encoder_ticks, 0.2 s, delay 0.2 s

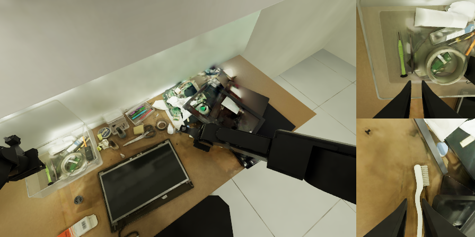R joints -32 21 79 -71 -23 4 52, 493 -74 27, 28 7 -96, 90 -36 24, 22. L joints -16 -49 0 84 61 25 -59, 354 529 105, 13 6 -99, 53 -85 2, 15. Torso joints 0. Base. Camera 217 26 694, 50 0 -86, 0 -100 0
1683,2282,2944,1241,1789,2094,2642,22,1863,1495,2044,3003,2745,2335,1379,15,0,0,0,2048

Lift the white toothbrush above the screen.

1679,2282,2945,1241,1789,2094,2642,22,1851,1488,2047,3007,2749,2338,1378,17,0,0,0,2048
